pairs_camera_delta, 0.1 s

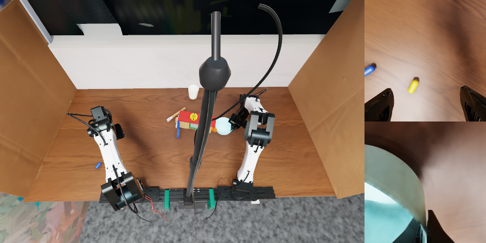R 309 49 1095, -24 64 73, 83 52 -19, 4. L -340 73 879, -20 20 96, 88 -39 26, 56. Camera 995, 1 -55 -84

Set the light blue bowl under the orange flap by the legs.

R: position x=-9 y=+14 z=-21 rotation rx=+2.2 ry=-9.6 rz=-11.2 grip=-4 | L: position x=+0 y=+0 z=+0 rotation rx=+0.1 ry=+0.0 rz=-0.1 grip=+1
